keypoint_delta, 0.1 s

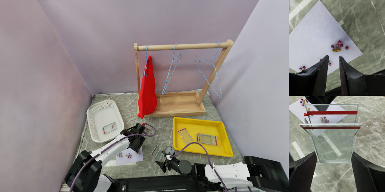R 68 793 196, -78 29 56, 58 -2 82, 66. L -81 835 260, 15 96 22, 84 -1 -54, 19. Camera 893, -2 75 66, 100 3 0

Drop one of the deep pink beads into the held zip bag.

R493499499503478512489480493 L515511509493502496501502492
